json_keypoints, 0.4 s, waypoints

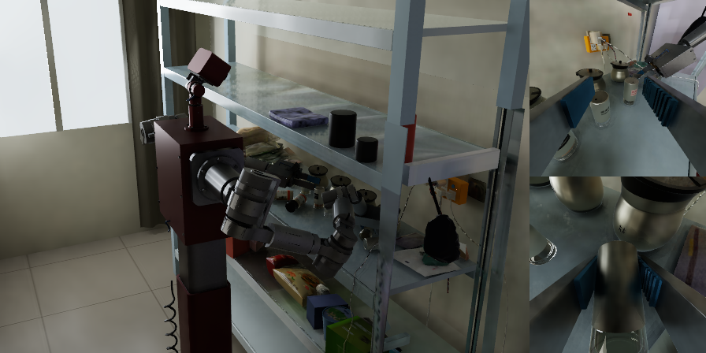R 562 -41 30, 56 45 -69, 63 -78 0, 39. L 465 180 134, 68 -71 -18, -72 -69 1, 56. Base. Camera -497 -1501 863, 39 85 -34, 91 -42 0
{"right": {"points": [494.2, -94.9, 113.2, 543.1, -17.7, 30.0, 580.1, -63.7, 29.9]}, "left": {"points": [383.6, 265.4, 155.3, 437.9, 153.8, 134.0, 492.8, 206.7, 133.2]}, "base": [0.0, 0.0, 0.000]}

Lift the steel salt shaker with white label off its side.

{"right": {"points": [466.0, -98.1, 135.6, 527.8, -9.1, 78.8, 559.4, -45.1, 76.8]}, "left": {"points": [370.6, 292.4, 122.2, 399.8, 170.3, 130.7, 464.6, 208.8, 125.0]}, "base": [0.1, 0.2, 0.000]}
